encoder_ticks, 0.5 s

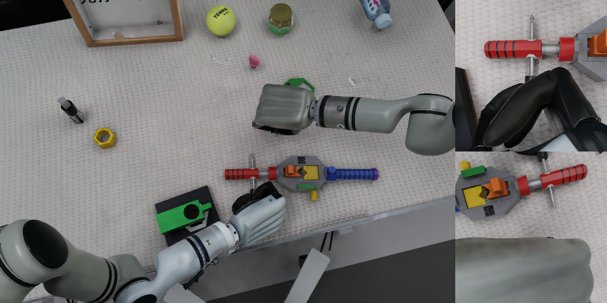R joints 68 -85 -13 -67 -93 45 1, 424 -105 29, -21 7 -97, 43 90 -3, 13, tips -15 99 105, -32 113 131, -29 87 77, -41 86 60, -60 81 54. L joints -67 -109 15 -80 79 58 88, 302 -30 12, 50 0 -86, -17 -98 -9, 14, tips 15 97 106, 40 110 135, 36 84 80, 49 85 63, 64 81 53. Camera 154 62 770, 31 -8 -95, -22 -98 0
2821,1077,1894,1289,991,2560,2062,13,-15,99,105,-32,113,131,-29,87,77,-41,86,60,-60,81,54,1287,811,2214,1134,2944,2704,3052,14,15,97,106,40,110,135,36,84,80,49,85,63,64,81,53

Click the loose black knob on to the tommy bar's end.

2875,1013,1866,1382,924,2582,2141,0,-15,99,105,-32,113,131,-29,87,77,-41,86,60,-60,81,54,1287,811,2214,1134,2944,2704,3052,0,15,97,106,40,110,135,36,84,80,49,85,63,64,81,53
